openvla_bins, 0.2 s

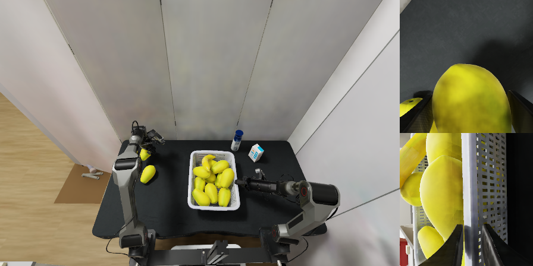R 205 268 923, -79 5 61, 53 56 63, 14. L -323 102 1069, -6 50 86, 76 59 -28, 68. Camera 977, 3 -64 -76

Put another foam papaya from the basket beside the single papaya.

128 128 128 128 128 128 14 123 133 138 128 130 131 115
